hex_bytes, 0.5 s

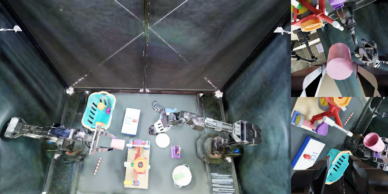R 44 933 253, -67 73 -13, -62 -65 -43, 33. L -151 940 194, 96 23 -13, 21 -36 91, 46. Camera 1247, 2 90 44, 100 -2 0

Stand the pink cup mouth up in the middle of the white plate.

884AE786274379A5137CE71485487C6CE5247EAFF2
